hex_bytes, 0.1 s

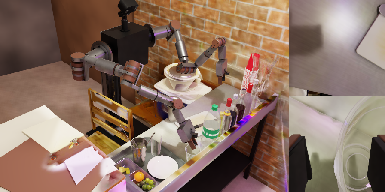R 296 1204 1236, 46 78 -41, -41 -22 -89, 34. L 543 1048 1721, 9 97 -22, -47 -15 -87, 72. Base. Camera 1283, 0 56 83, 100 0 0

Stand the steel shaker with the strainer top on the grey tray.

84482475C7FA8007E688B800800800800800800000800800800
